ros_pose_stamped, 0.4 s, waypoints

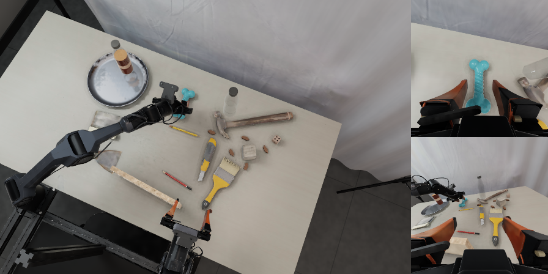R 178 -272 174, 96 13 -26, 7 -97 -21, 100. L 548 -52 54, 64 -14 -75, 1 -98 20, 53. Camera 117 -346 1242, 27 12 -96, 40 -92 0
right_pose: {position: {x: 0.1781, y: -0.2719, z: 0.1736}, orientation: {x: -0.793, y: 0.036, z: -0.598, w: 0.106}}
right_gripper: {position: 0.0998}
left_pose: {position: {x: 0.5485, y: -0.0524, z: 0.0543}, orientation: {x: 0.936, y: 0.040, z: 0.339, w: 0.091}}
left_gripper: {position: 0.0528}

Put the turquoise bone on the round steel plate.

right_pose: {position: {x: 0.1781, y: -0.2719, z: 0.1737}, orientation: {x: -0.793, y: 0.036, z: -0.598, w: 0.106}}
left_pose: {position: {x: 0.5537, y: -0.0633, z: 0.0260}, orientation: {x: 0.935, y: 0.041, z: 0.338, w: 0.096}}
left_gripper: {position: 0.0124}
